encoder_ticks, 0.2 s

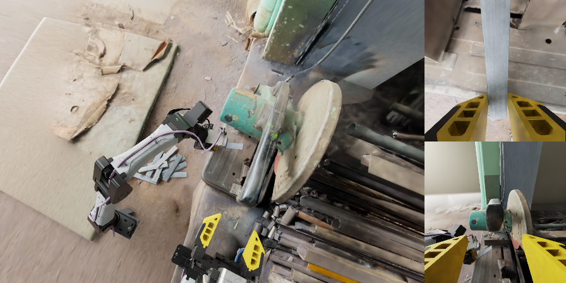R joints -3 39 65 -25 -3 0, 248 -205 589, 100 0 3, 0 -100 0, 72. L joints -21 133 118 -53 34 53, 464 -72 241, 9 -62 -78, -98 -17 3, 24. Camera 302 -130 981, 22 10 -97, 42 -91 0
2011,2492,2790,1769,2011,2051,72,1814,3567,3388,1442,2431,2645,24

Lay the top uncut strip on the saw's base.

2011,2492,2788,1773,2011,2053,72,1814,3554,3394,1437,2440,2649,18
